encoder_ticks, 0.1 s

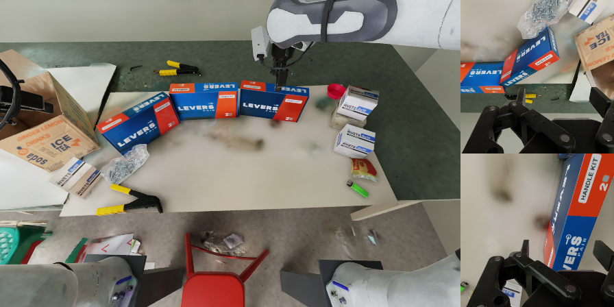R joints -4 32 31 -85 -19 112 118, 656 -160 221, 0 -3 -100, 100 1 0, 88. L joints 2 -64 9 -160 5 126 3, 350 447 395, 49 -1 -87, -2 100 -2, 88. Camera 71 0 702, 50 1 -87, 2 -100 -1
1998,2410,2397,1079,1831,3321,3392,88,2072,1324,2151,231,2107,3479,2088,88

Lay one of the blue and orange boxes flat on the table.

2045,2481,2374,1194,1822,3279,3453,88,2072,1324,2151,231,2107,3479,2088,88
